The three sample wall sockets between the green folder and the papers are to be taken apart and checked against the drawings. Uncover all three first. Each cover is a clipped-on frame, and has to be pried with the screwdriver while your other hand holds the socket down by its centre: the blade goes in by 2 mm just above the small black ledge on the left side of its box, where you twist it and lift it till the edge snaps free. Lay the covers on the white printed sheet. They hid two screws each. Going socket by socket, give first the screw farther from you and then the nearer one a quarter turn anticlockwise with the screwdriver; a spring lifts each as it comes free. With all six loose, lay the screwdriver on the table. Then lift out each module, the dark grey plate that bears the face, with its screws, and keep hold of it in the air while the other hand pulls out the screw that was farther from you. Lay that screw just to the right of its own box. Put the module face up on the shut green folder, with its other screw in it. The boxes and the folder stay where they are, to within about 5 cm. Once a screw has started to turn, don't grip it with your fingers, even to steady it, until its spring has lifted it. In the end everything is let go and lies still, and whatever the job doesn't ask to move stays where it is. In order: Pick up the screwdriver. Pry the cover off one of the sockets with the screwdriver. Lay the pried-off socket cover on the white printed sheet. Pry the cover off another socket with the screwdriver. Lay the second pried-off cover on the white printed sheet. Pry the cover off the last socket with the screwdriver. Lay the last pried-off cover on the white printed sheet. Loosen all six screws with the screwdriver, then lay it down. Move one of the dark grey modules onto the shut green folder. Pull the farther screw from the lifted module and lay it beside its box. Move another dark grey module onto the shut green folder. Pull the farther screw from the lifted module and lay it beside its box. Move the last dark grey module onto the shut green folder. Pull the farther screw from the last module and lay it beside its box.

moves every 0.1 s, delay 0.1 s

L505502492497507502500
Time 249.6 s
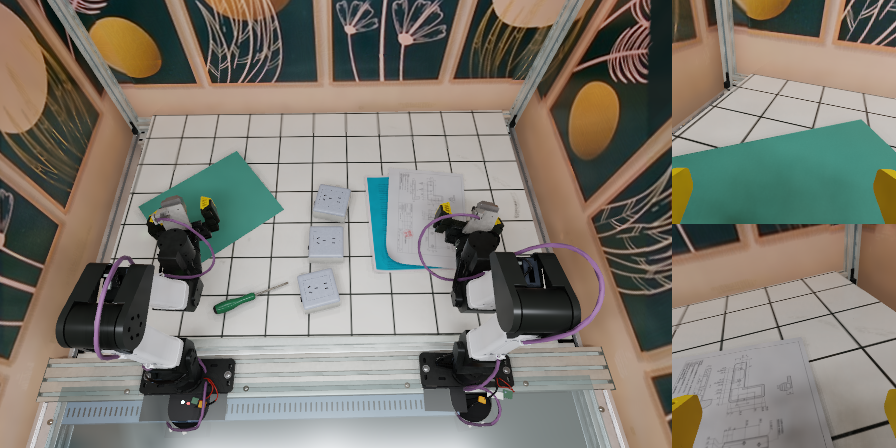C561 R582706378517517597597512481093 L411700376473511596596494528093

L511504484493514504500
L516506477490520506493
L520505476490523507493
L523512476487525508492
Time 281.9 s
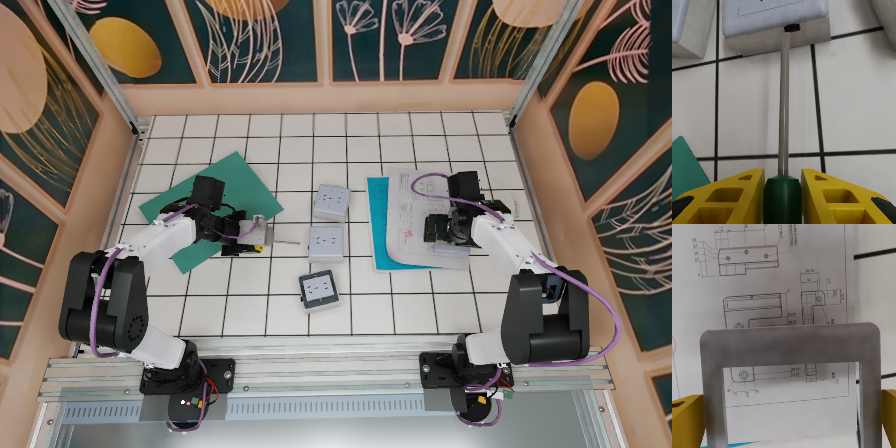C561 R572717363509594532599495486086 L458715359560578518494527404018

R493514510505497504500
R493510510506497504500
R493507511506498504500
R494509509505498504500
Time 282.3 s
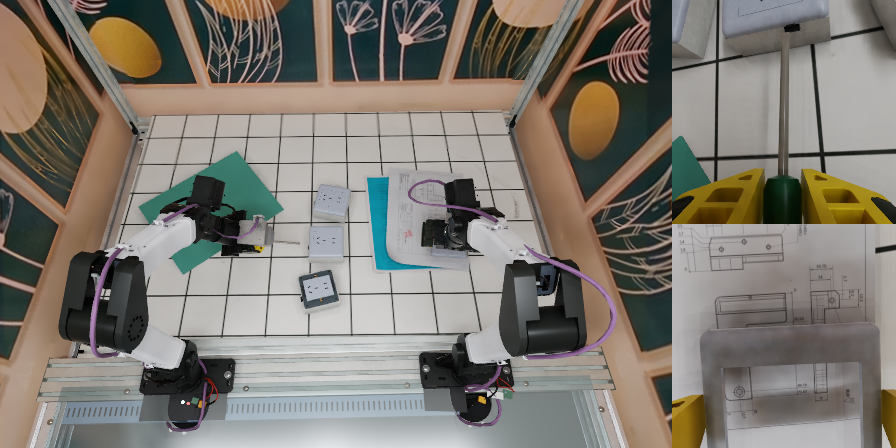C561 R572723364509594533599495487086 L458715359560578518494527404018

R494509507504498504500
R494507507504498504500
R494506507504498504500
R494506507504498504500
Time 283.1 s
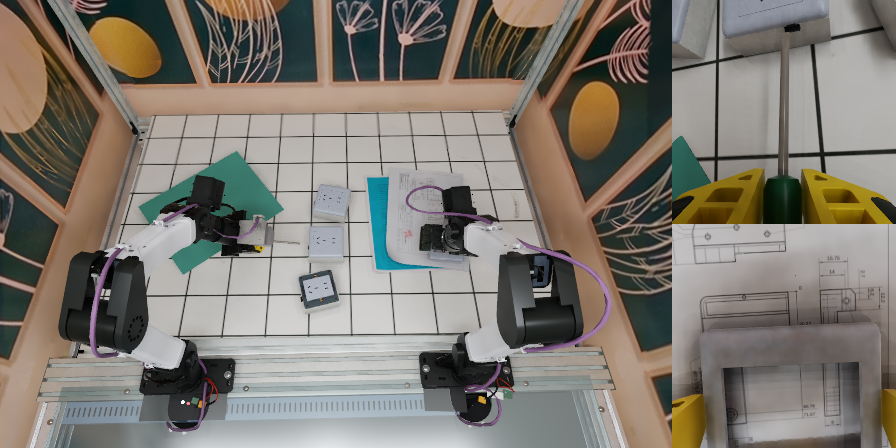C561 R572729364509593535599495487086 L458715359560578518494527404018

R494499505503498504500
R494499504503498504500
R494499504502498504500
R495499503502498504500
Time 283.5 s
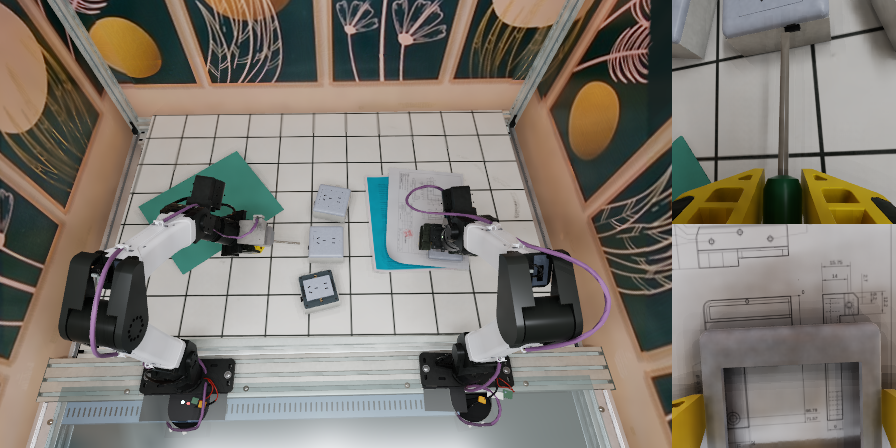C561 R572729365508593536599496488086 L458715359560578518494527404018

R496499503502498503500
R498499502
hold
hold
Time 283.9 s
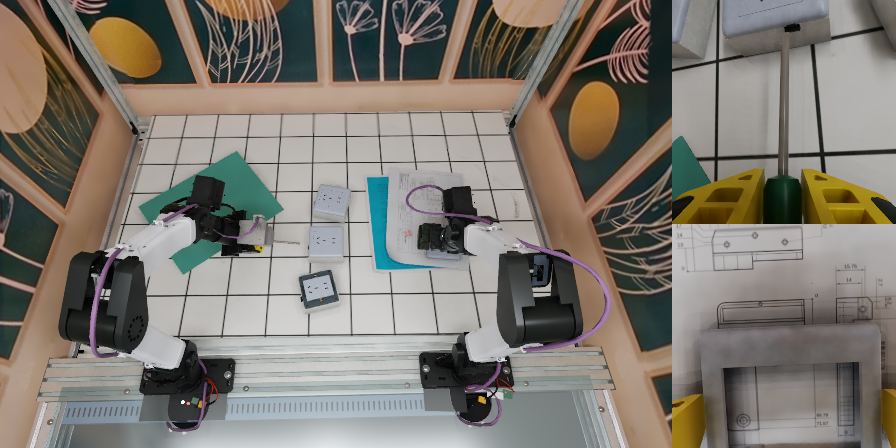C561 R570729365505593537599499489086 L458715359560578518494527404018

hold
hold
hold
R501499500500500500514
R501499500500500499508
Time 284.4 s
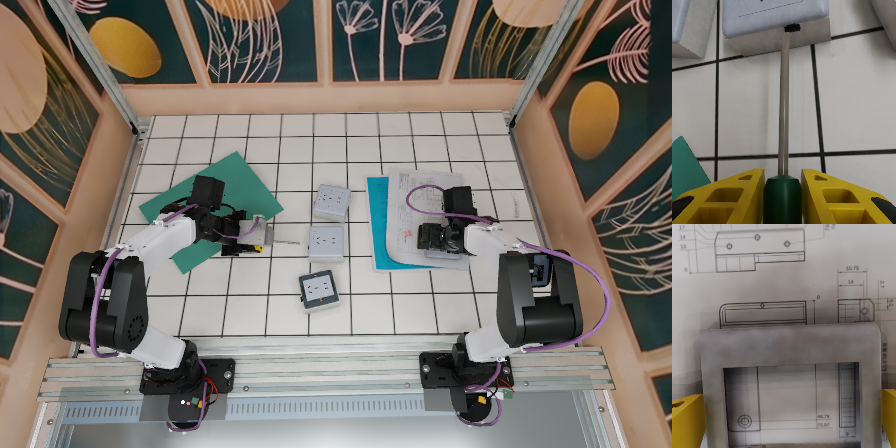C561 R570729365504593537599500490087 L458715359560578518494527404018

R500499500500500500506
hold
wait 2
R498481500
R497462501
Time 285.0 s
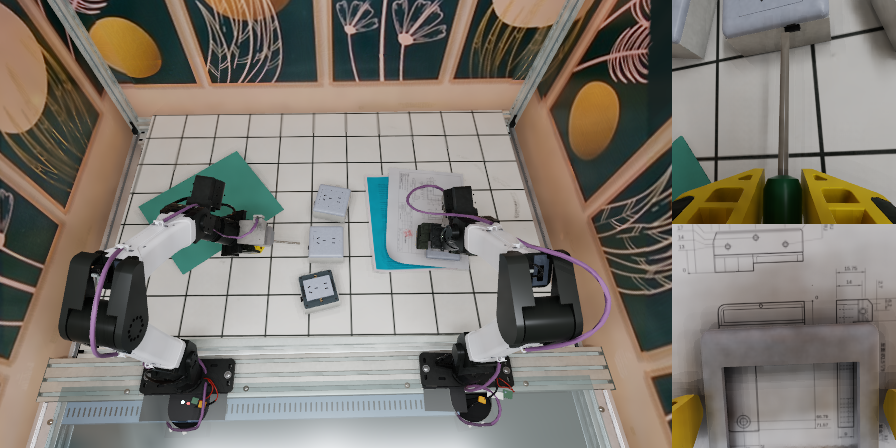C561 R571729365504593537599500490092 L458715359560578518494527404018

R481453508498499502495
R466450517497498504495
R455466512493498505492
R454483503489499505492
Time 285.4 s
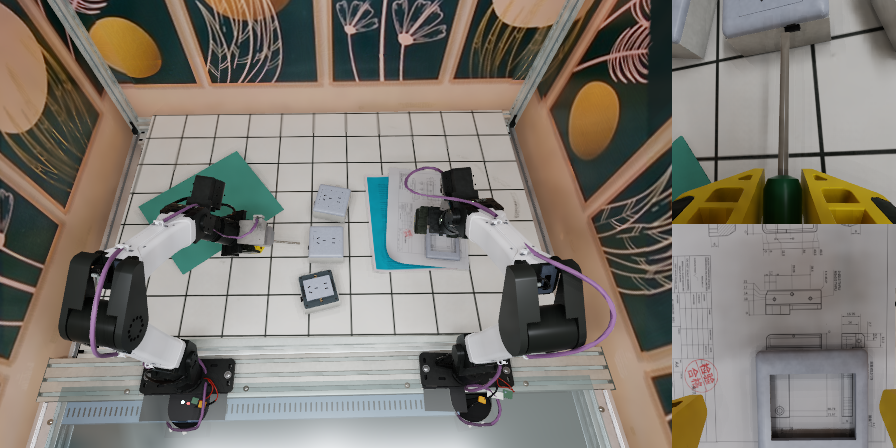C561 R565714372501591542600502493087 L458715359560578518494527404018

R458497496486501504492
R459498495486502504492
R457494497488502504492
R457491498489501504492
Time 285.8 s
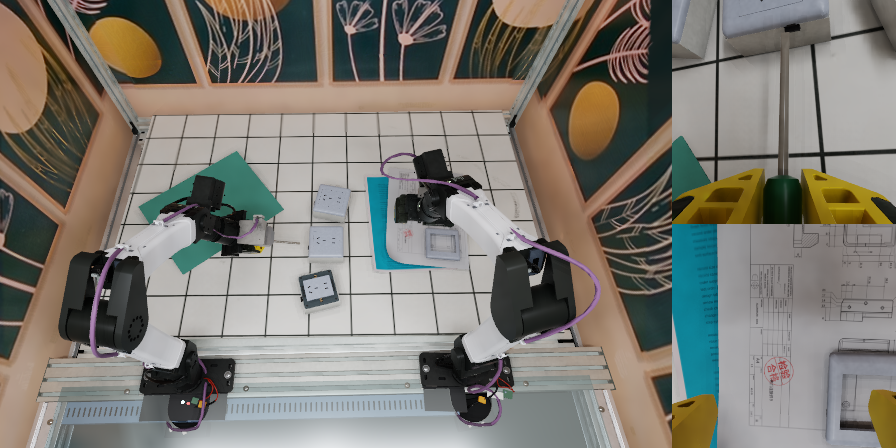C561 R549710374496594534600506496074 L458715359560578518494527404018

R456492494489501503492
R456494491488501502492
R457495489488502502492
R457496487488502501492
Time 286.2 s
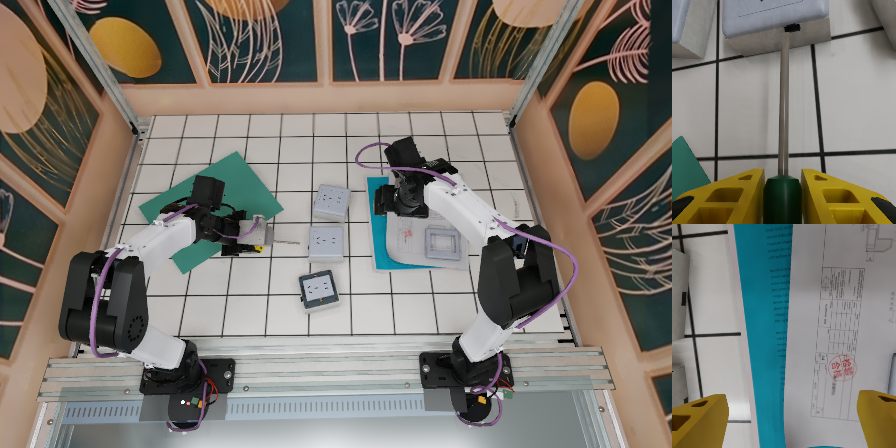C561 R534705376491595530599510499063 L458715359560578518494527404018

R458497485488502500492
R459497483488502500492
R459498480488502499492
R460499477488502499492
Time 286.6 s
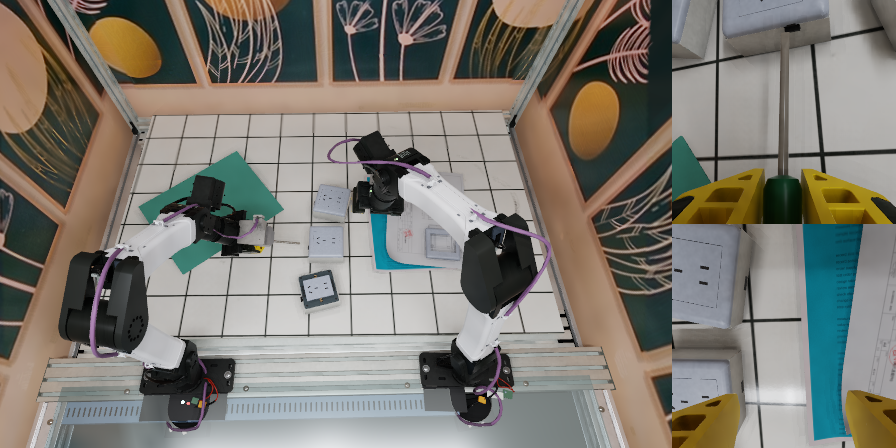C561 R520702374488596524599512500051 L458715359560578518494527404018

R461499476488502498492
R463501474488502497492
R468502474488502497492
R474504475489502496492
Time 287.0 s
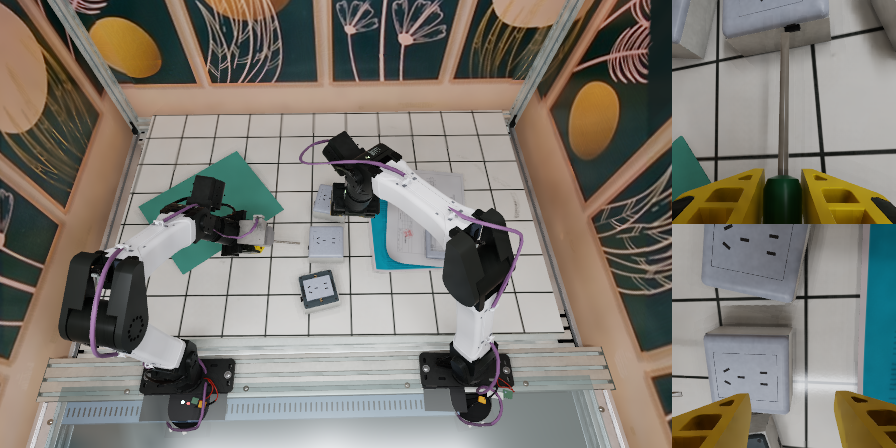C561 R508700370487597519599513501041 L458715359560578518494527404018

R480505477490503496492
R487505482491503496492
R492510485492503496492
R494514488493502496492
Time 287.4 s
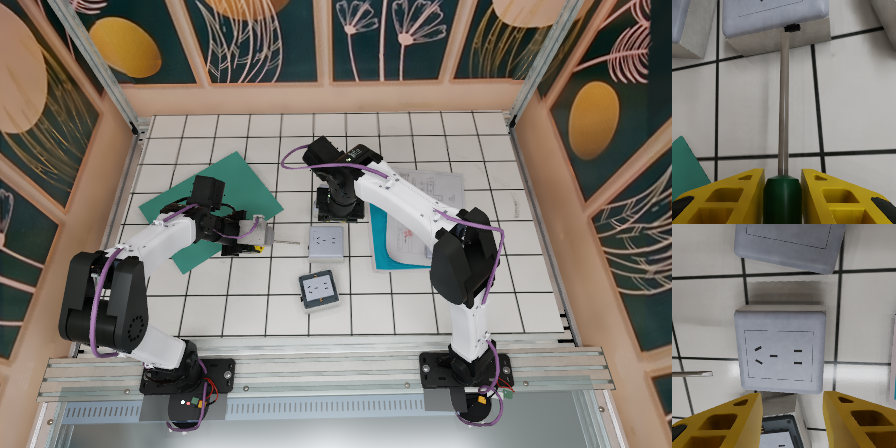C561 R501700366487598515599514500029 L458715359560578518494527404018

R495516488494502496492
R494517489494501496492
R494517489495501496492
R494519490495501496492
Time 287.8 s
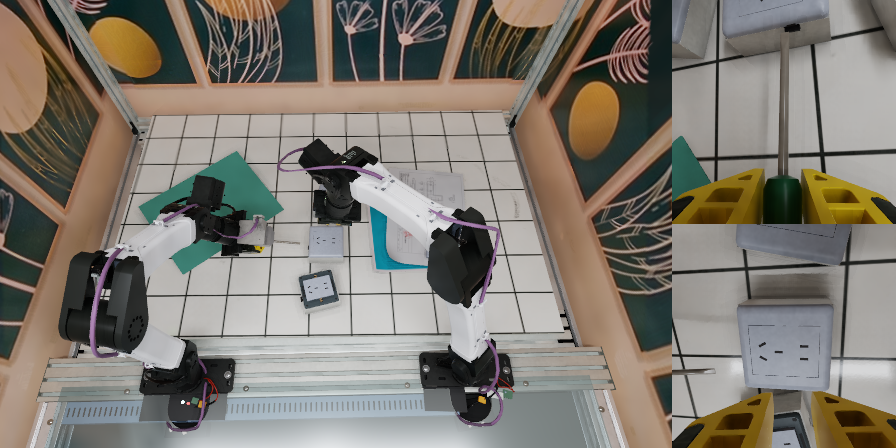C561 R499702364487598513599513499016 L458715359560578518494527404018

R494520491495501496493
R495520491495501496494
R497518492495501496495
R498516493495501496495
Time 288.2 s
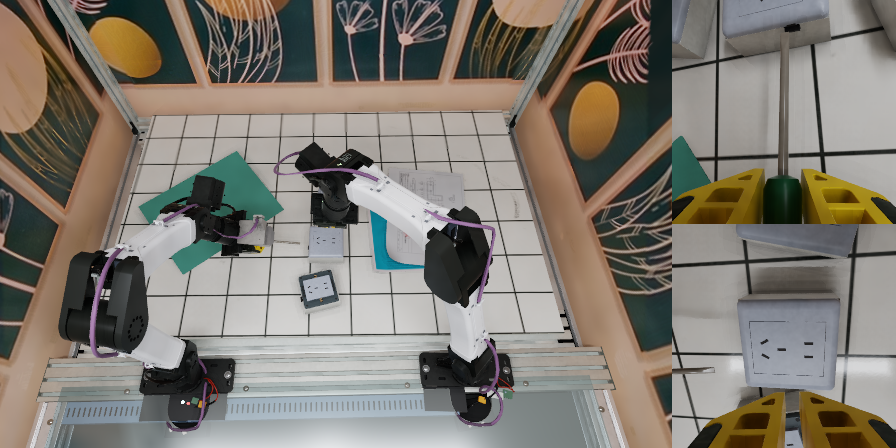C561 R498703363488599512599512499005 L458715359560578518494527404018

R498515493496501497500
R498514493496501497500
R498514493496501497500
R499512494496501497500
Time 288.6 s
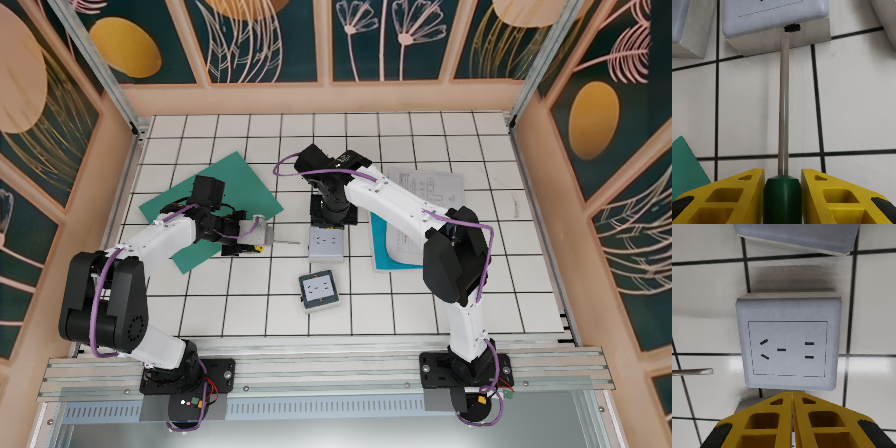C561 R498704363489599511599511499000 L458715359560578518494527404018

R500509496497501498500
R501503498
hold
hold
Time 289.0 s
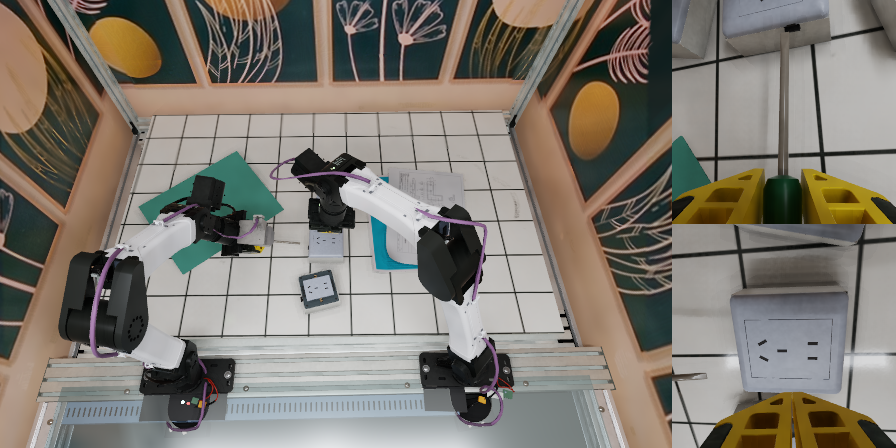C561 R497707362490599509599510498000 L458715359560578518494527404018

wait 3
R499511501
R498523502
R497532503
R494535506
R492529508
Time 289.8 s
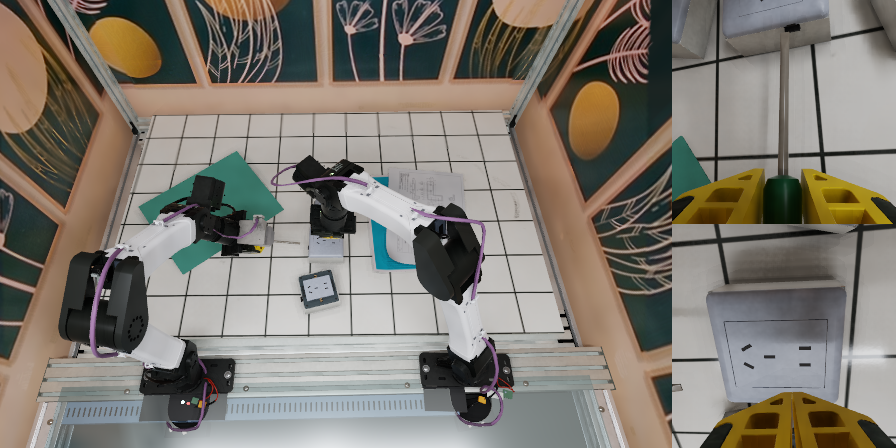C561 R498715361493600506600507497000 L458715359560578518494527404018

R492522508503499502500
R493519507502499502500 L503504501498501501490
R495519505501499501500 L506506502498502501490
R497520503500499499500 L507507503497503501490
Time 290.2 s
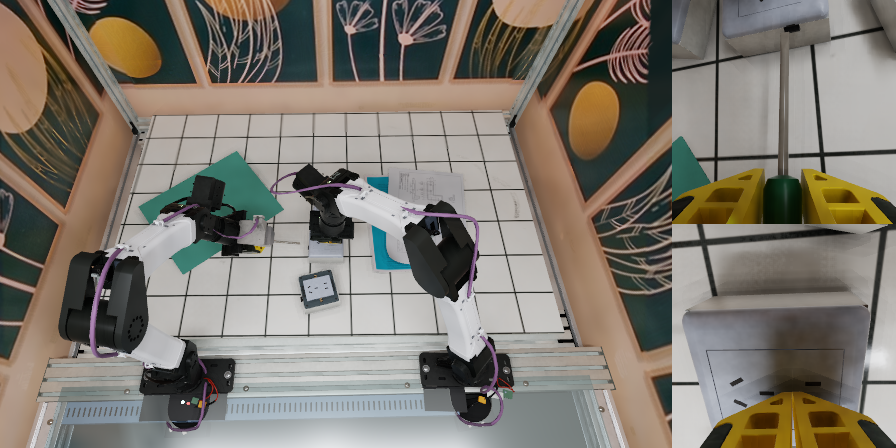C561 R498720362493600506600507497000 L458715359560578518494527404018

R498518502 L505507505497502501490
R498522501499499499500 L504508506497501501490
R499525501498500498500 L503508504497501501490
R499528500 L504508503497501501490
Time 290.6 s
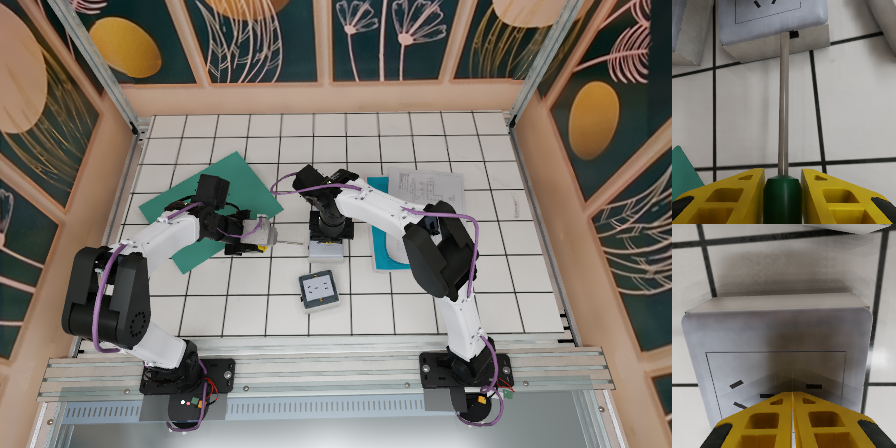C561 R498720362493600506600507497000 L460715360560578516492526404018

R499530500498499498500 L504508504497501501490
R500533500497499497500 L504508504497501501490
R500536499497499497500 L504509505497501501490
R500536499497499497500 L503508504
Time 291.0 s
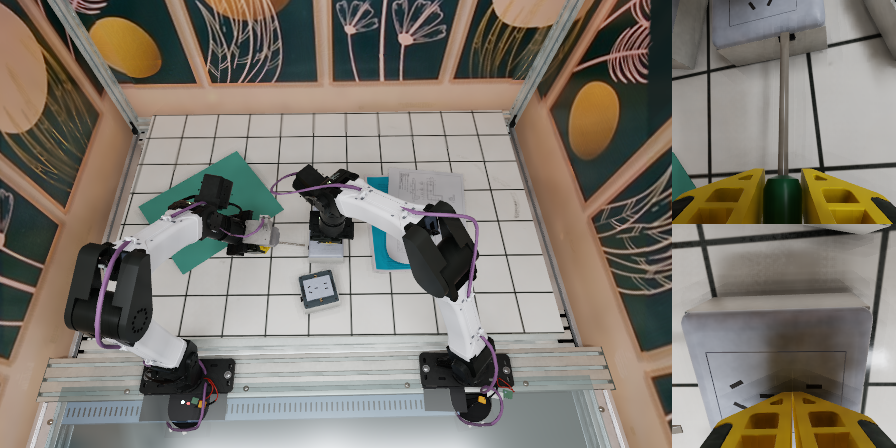C561 R498720362493600506600507497000 L461716360560579514491525404018

R500536499497499497500 L502506504
R500536499497499497500 L501505504
R500536499497499497500 L501505504
R500536499497499497500 L501505504
R500536499497499497500 L501505504
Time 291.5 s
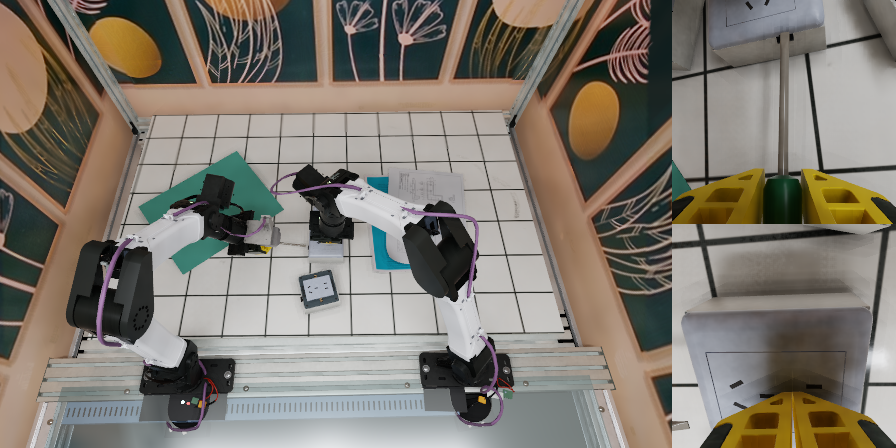C561 R498720362493600506600507497000 L461717360560579514490524403018

R500536499497499497500 L500504503
R500535499497499497500 L500503501
R500536499497499497500
R500536499497499497500
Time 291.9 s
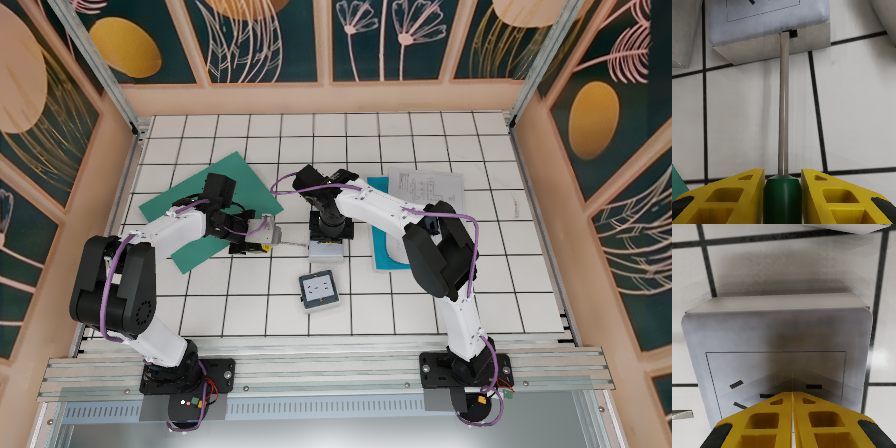C561 R498720362493600506600507497000 L462718361560579513490523403018

R500536499497499497500
R500536499497499497500 L501502500
R500536499497499497500 L503504500499501500490
R500536499497499497500 L504505501498502500490
R500536499497499497500 L505505502
R500536499497499497500 L506503501499502500490
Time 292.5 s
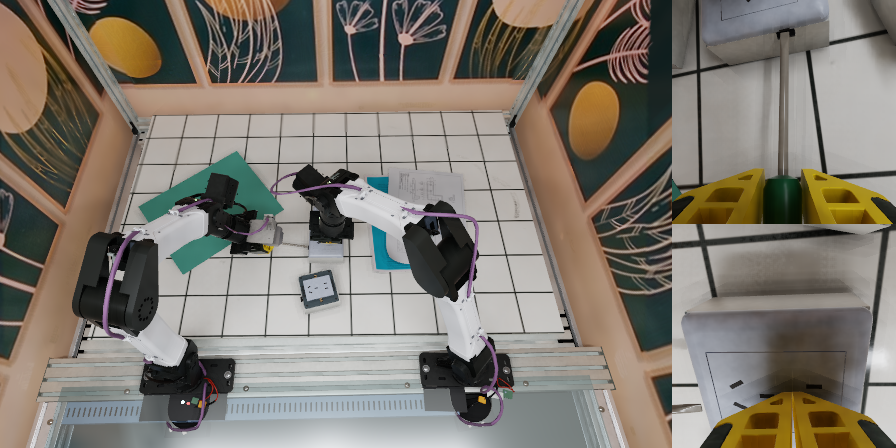C561 R498720362493600506600507497000 L462719361559580511489521403018

R500536499497499497500 L507501500
R500535499497499497500 L505500500
R500536499497499497500 L502500500
R500536499497499497500 L502500500
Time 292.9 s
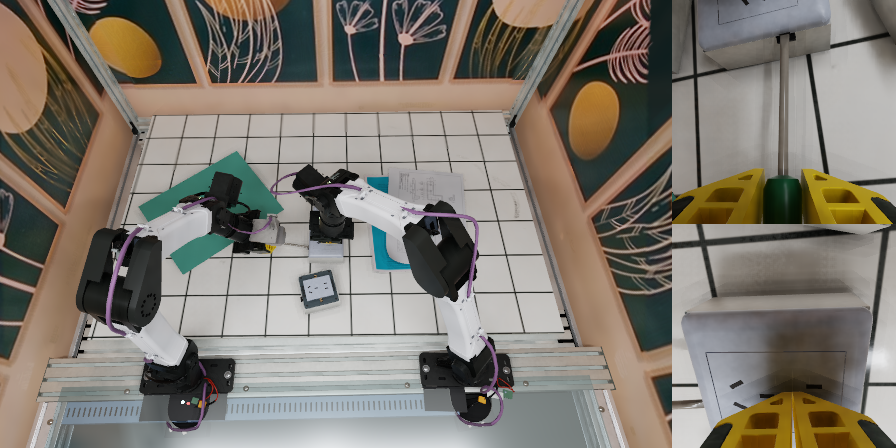C561 R498720362493600506600507497000 L464720361559580510488521403018

R500536499497499497500 L502500500
R500536499497499497500 L502500500
R500536499497499497500 L502500500
R500536499497500497500 L502500500
R500536499497499497500 L502500500
R500536499497499497500 L502500500
R500536499497499497500 L502500500
R500536499497499497500 L502501499
R500536499497499497500 L502501499
R500536499497499497500 L503500500505502499490
R500536499497499497500 L503500500510503498490
R500536499497499497500 L504499500515504497490
R500536499497499497500 L504498501519504497490
R500536499497499497500 L504495501521505496490
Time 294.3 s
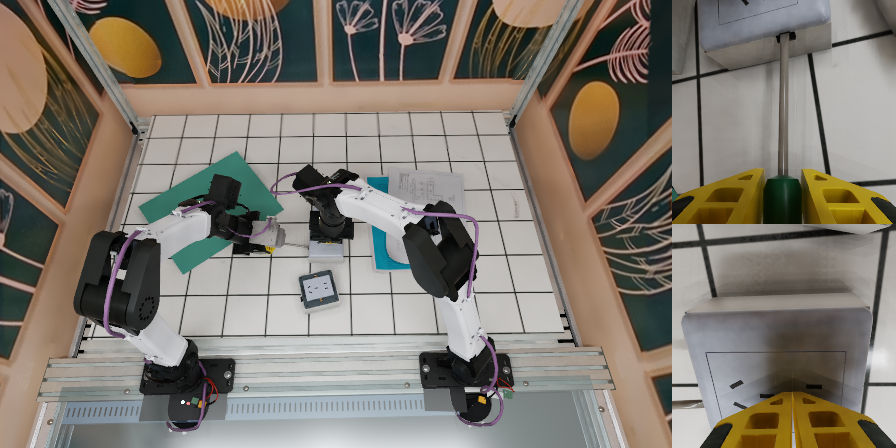C561 R498720362493600506600507497000 L464720361560579513488525404018

R500536499497499497500 L503492502522506496490
R500536499497500497500 L504489502519506496490
R500536499497499497500 L505486502515505495490
R500536499497499497500 L507483502511505494490
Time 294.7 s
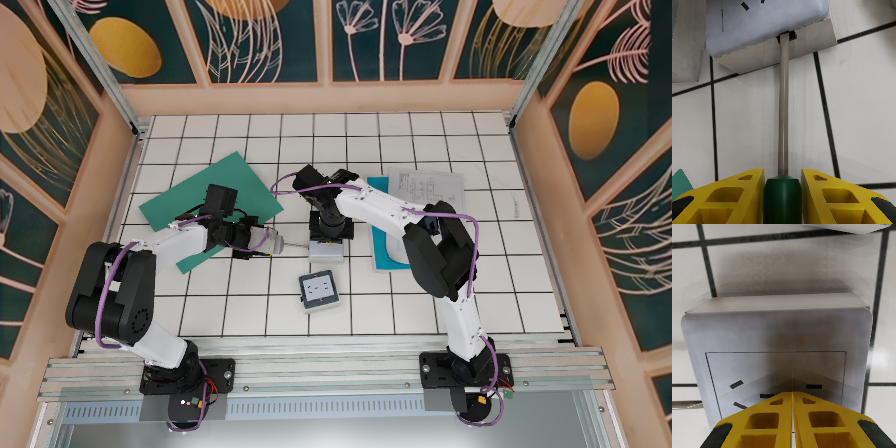C561 R498720362493600506600507497000 L464720361562575522487538408018

R500536499497499497500 L508480502510505493490
R500536499497499497500 L508480502510505493490
R500536499497499497500 L508480502510505493490
R500536499497499497500 L508480502510505493490
R500536499497499497500 L508480502509504493490
R500536499497499497500 L508480502509504493490
